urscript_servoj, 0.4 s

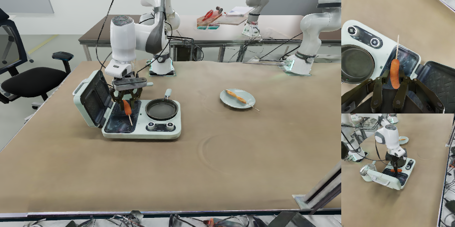R joints 12 21 -25 -115 3 137 -39, 594 -146 122, 1 -11 -99, 43 -90 10, 28. Camera 1247 35 619, -77 2 -64, 2 100 0
servoj([0.2079, 0.3633, -0.4364, -2.0125, 0.0584, 2.3826, -0.6728])
rq_move(142)

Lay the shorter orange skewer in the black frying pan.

servoj([0.2023, 0.2330, -0.3436, -2.1763, 0.0715, 2.4619, -1.0157])
rq_move(255)
